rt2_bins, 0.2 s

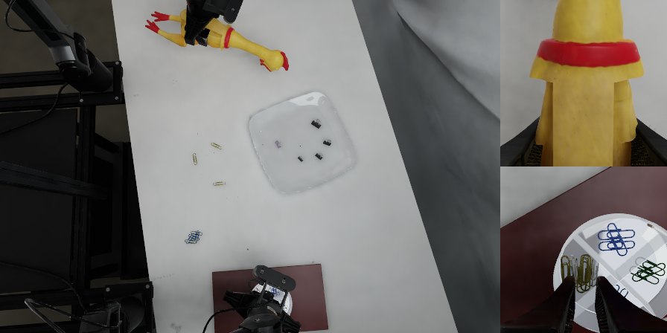R 307 -335 48, 1 0 -100, 81 -59 1, 15. L 315 313 126, 0 0 -100, -52 -86 0, 54. Camera 319 -160 757, 4 19 -98, 98 -21 0

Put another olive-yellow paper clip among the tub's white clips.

0 128 128 128 128 128 128 220 128 128 128 128 128 128 126
